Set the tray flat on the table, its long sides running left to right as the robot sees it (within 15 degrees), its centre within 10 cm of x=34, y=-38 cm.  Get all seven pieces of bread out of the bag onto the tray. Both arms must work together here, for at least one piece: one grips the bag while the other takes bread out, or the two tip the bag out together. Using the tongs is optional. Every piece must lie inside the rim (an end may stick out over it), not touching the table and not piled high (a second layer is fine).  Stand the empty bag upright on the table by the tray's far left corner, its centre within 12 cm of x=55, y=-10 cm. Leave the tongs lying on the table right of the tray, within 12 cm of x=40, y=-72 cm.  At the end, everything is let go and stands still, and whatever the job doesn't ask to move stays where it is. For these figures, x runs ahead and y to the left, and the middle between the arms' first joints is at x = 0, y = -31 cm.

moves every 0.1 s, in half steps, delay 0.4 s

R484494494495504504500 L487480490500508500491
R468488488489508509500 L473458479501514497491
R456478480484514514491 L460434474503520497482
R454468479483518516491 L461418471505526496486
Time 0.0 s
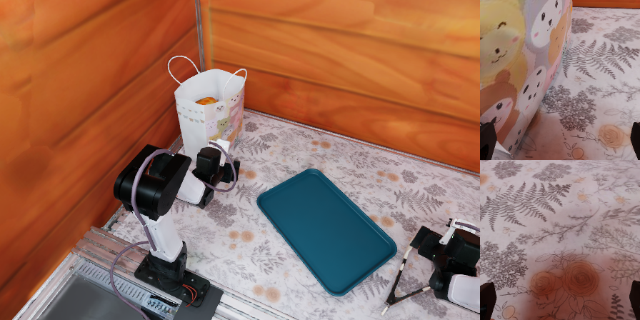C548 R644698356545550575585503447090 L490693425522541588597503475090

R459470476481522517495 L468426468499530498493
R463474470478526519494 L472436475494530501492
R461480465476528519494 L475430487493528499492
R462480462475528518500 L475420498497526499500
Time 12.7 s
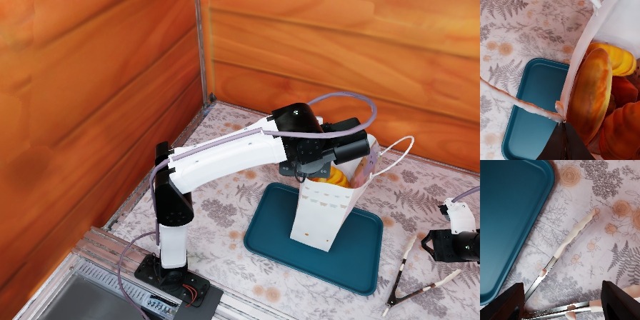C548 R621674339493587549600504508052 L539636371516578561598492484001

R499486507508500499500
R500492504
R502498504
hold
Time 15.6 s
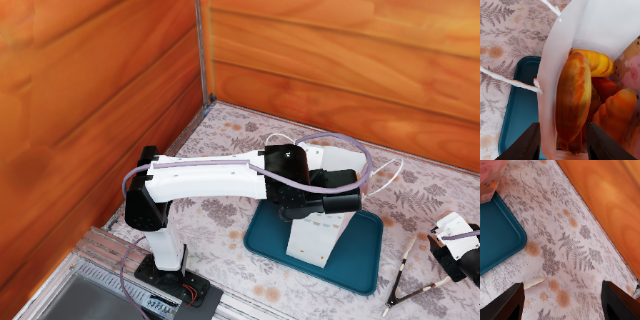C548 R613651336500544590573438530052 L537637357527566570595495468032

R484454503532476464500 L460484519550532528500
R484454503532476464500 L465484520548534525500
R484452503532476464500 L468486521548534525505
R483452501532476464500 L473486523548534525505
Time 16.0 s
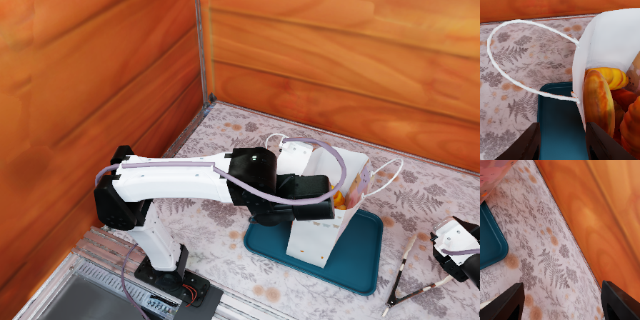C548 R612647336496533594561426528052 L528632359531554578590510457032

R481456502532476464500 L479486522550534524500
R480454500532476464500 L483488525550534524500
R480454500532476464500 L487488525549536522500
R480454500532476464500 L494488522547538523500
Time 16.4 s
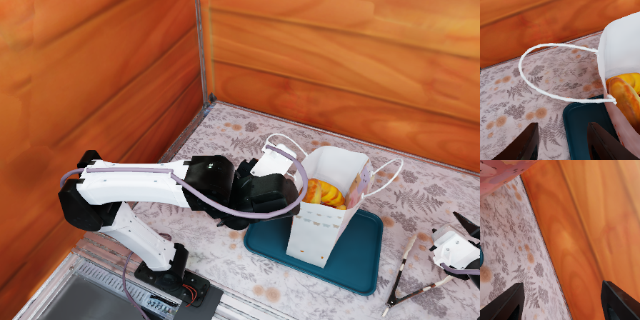C548 R610640335489517598544413520052 L518629362542537583579529446036

R478456501532476464500 L503490516547544523500
R478460501530476465500 L510494513547548523500
R480464504531478467500 L516498511547552523506
R482466508529478467500 L520498506547556523506
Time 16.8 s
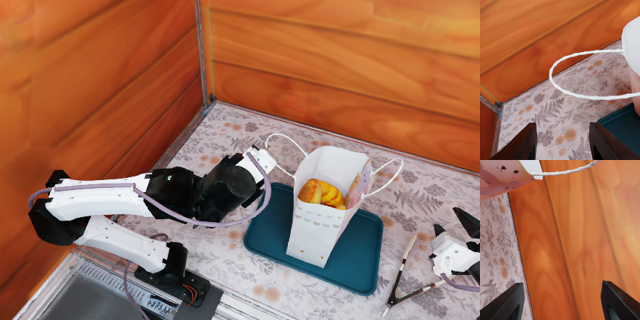C548 R607635335480505598528405511052 L510629368548522585570548448036

R480468509529480467500 L529500501549562522505
R480466509531480467500 L533502496548566520500
R476470510531480467500 L539502489548572520500
R475472513531480467500 L543500483550576520500
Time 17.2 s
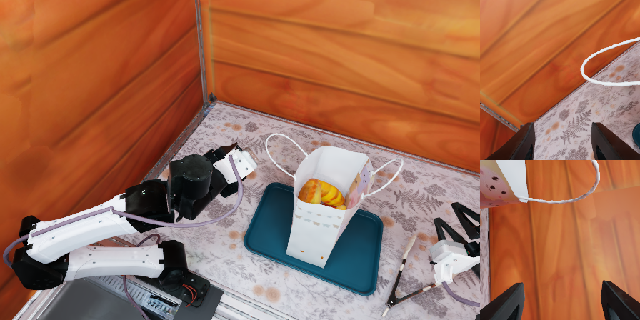C548 R603630335468495594512401499052 L502629376554510584561564453042

R470472517532480468500 L545496478552578519500
R469474520532482468500 L543498479554578518500
R467476523532482468500 L546502480552576519506
R467476525532484468500 L541504480552574519506
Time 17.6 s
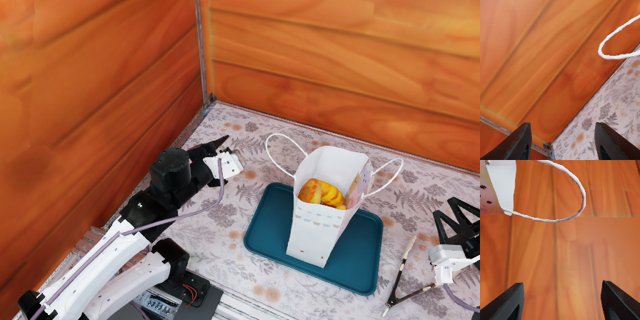C548 R600626336456488589498401485052 L498632383563503578548578459044

R468476527532484468500 L541500478555570520505
R470470526533486470500 L538498477554562518500
R478466520529492476500 L531500471546550515500
R482464519528494479500 L529504472543544514500
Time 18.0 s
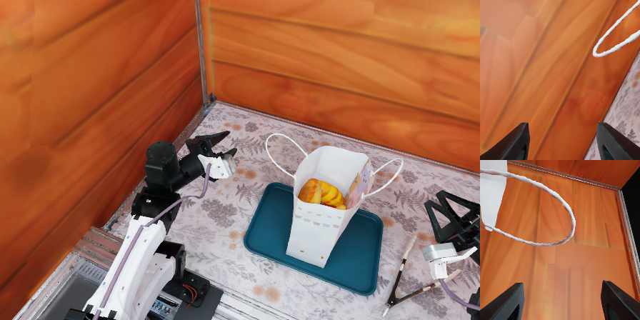C548 R595624339443484581486405471052 L499634387579495561532588466049

R483462516526494480500 L528510479539540514500
R486468519521494484500 L526514484534534513500
R494474516516498491500 L525518487527530512500
R499478512511500495500 L524512485527528512500
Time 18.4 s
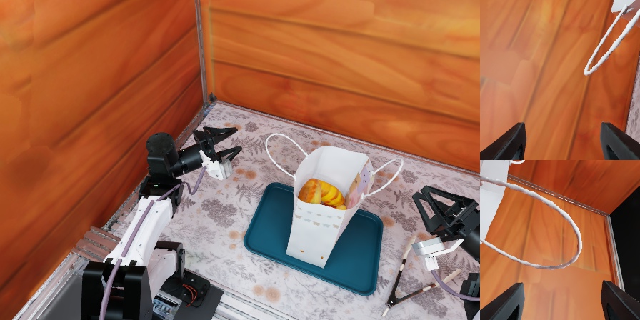C548 R591624343435483575480410462052 L503633388590490543522595477051

R502480510508502499500 L526508484527528512500
R503482512 L526508489525528511500
R504482514 L521504489519526509500
R504484514 L514504487514520507500
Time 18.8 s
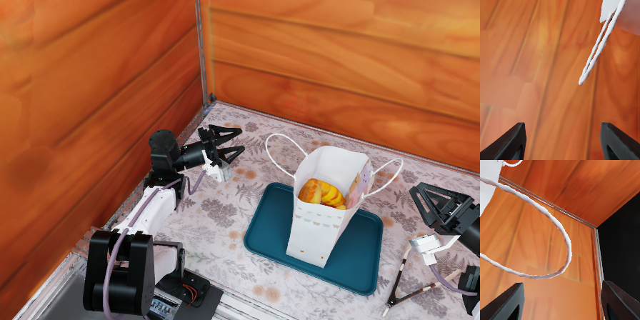C548 R589622344431482570475415454052 L505635388594489532515598489051

R506486513 L511504486510516507500
R507490510 L510504487504514505500
R506494508499506503500 L509506490502514504500
R505496507 L509506490500512504500
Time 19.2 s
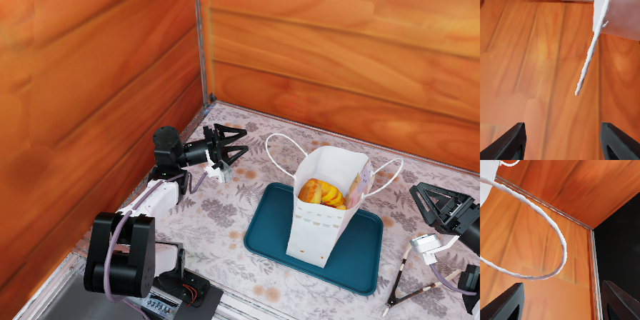C548 R589621344430482569474416452052 L508636388597489524511599498051

R504500505 L508506492499510503500
L504504494499508503500
L502506499
L500504500
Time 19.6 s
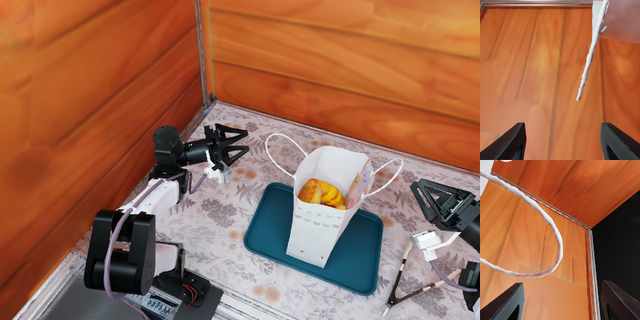C548 R589620345431481570473417450052 L508636387598490519510599501051

hold
R498498496
hold
hold
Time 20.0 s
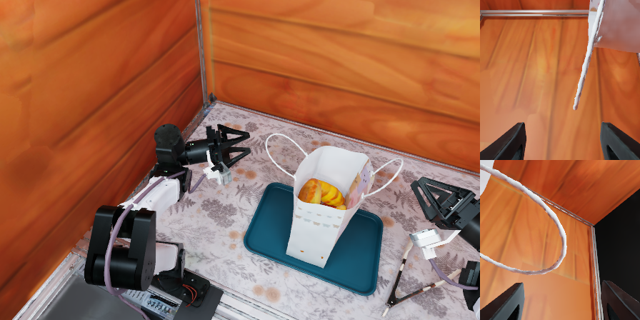C548 R589620345432481571474416453052 L509636386598491516509600501051

hold
hold
L505502502503504503505
L511504504511508504505
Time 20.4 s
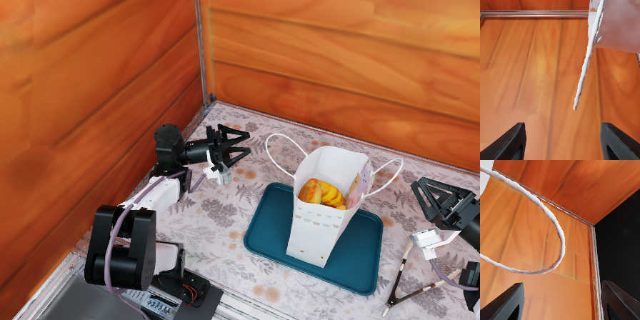C548 R589620345432481571474416452052 L509636386598491516509600501051

L516506506513510505500
L513508505511510504500
L509504500508506503500
L504502498507504501500
L503500497
hold
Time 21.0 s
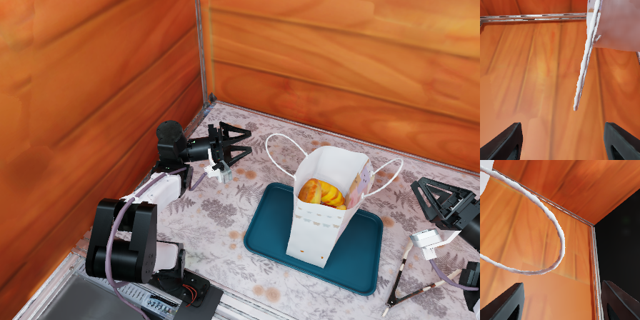C548 R589620345432481571474416452052 L510636387599492513508600504055

hold
hold
hold
hold
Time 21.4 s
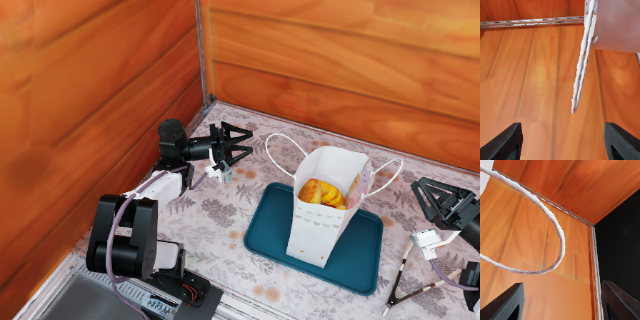C548 R589620345432481571474416452052 L511636388599492511507600506055

hold
hold
hold
hold
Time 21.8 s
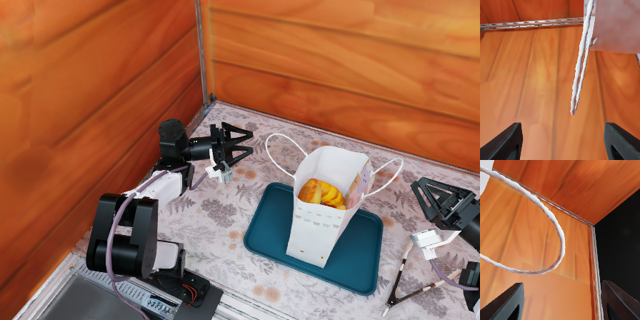C548 R589620345432481571474416452052 L511637387599493510507600507055

R483498512503498503496 L517502499498502495492
R468494521507496506500 L531504497496504491492
R457492532510496509489 L542506497494504487487
R462490543512500512491 L542506501493498484491
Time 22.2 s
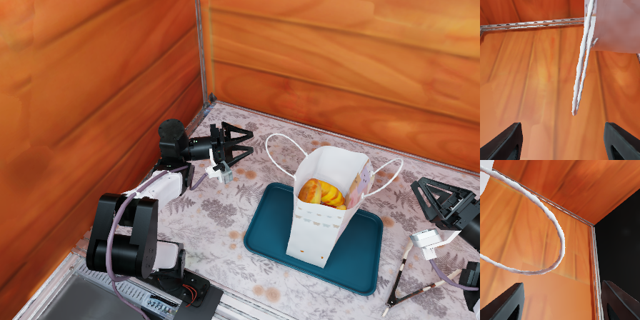C548 R589620345432481571474416452052 L511636387599492510507599508055

R473488542514504511490 L535506504491496484490
R478482536514506511494 L529506507491494484495
R489480525514508507495 L517504510492492486495
R493478518513506505500 L510504509491492489500
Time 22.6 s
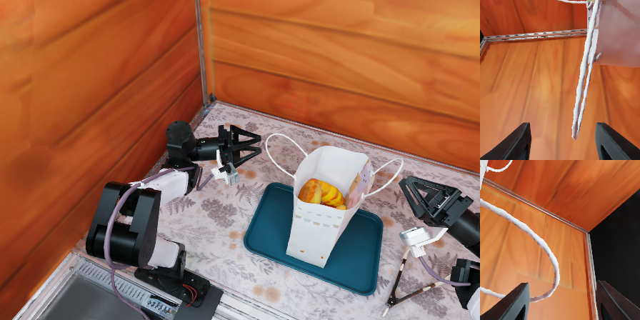C548 R582621348428478566479416450041 L518637385599489502511599508040

R499484513511506504476 L501504508490490493477
R501488513508506503477 L499506507491492495478
R504492509508504503488 L497508508490492498488
R503492507507504501500 L497508508490492498500
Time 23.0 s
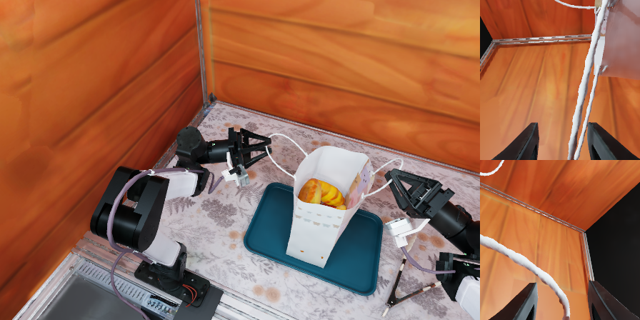C548 R578620352429474565482417447034 L523637385599483501517598508033

R502492505507504501500 L497508508490492498500
R502492504505504502500 L495508509490492498500
R502492504505502502489 L496508506492494497489
R502494504505502502489 L497504503495496498489
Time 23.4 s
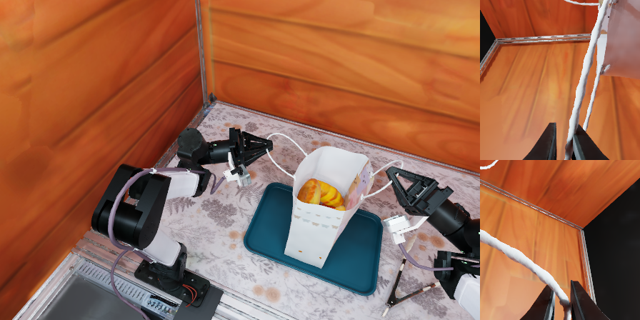C548 R578619353430473566482417447012 L523637385598482501517598508011

R503494501504502500492 L498500501497498499495
R503494501504504500492 L499502503491500500500
R503494501504504498492 L499502503491500500500
R503494501 L499502503489500500496
